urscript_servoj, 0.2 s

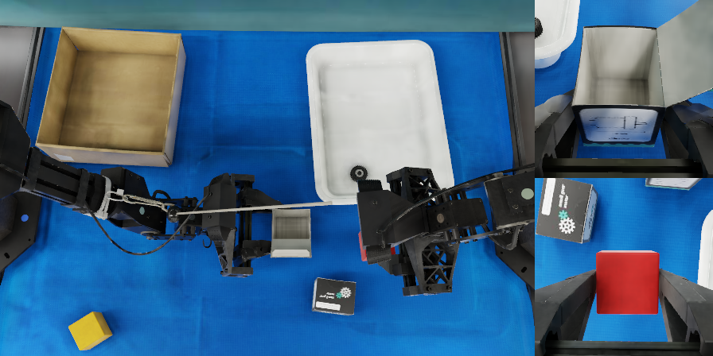R joints 10 -19 44 -2 43 6, -46 -159 141, -3 39 -92, 100 9 0, 40. L joints -3 28 41 -4 -51 0, -11 -35 47, 1 -95 -31, -100 -2 1, 47. Camera -164 -16 801, 30 2 -95, 3 -100 -1
servoj([0.1732, -0.3395, 0.7635, -0.0395, 0.7541, 0.0996]) # right
rq_move(110) # right
servoj([-0.0449, 0.4925, 0.7070, -0.0645, -0.8861, 0.0087]) # left
rq_move(82) # left

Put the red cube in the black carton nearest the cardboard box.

servoj([0.0876, -0.2307, 0.6411, -0.0431, 0.7414, 0.0993]) # right
rq_move(129) # right
servoj([-0.0456, 0.5222, 0.7188, -0.0559, -0.8842, 0.0119]) # left
rq_move(99) # left
